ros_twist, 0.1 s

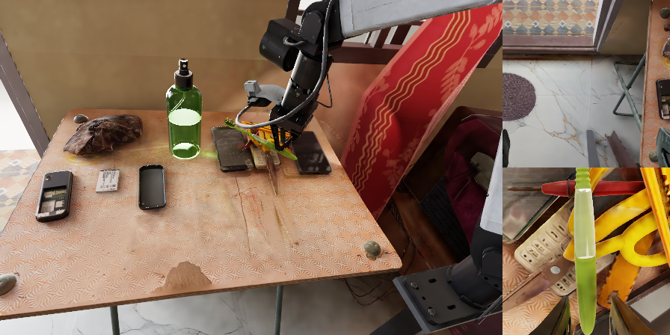R 338 -194 54, 6 6 -100, 74 -67 0, 28. L 272 446 309, 46 0 -89, 2 -100 1, 98. Camera -84 33 402, 68 -27 -68, -24 -96 14

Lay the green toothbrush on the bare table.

right_twist: {linear: {x: 0.000, y: 0.002, z: -0.024}, angular: {x: 0.00, y: 0.00, z: 0.00}}
right_gripper: {position: 0.027}
left_twist: {linear: {x: 0.000, y: 0.000, z: 0.000}, angular: {x: 0.00, y: 0.00, z: 0.00}}
left_gripper: {position: 0.098}
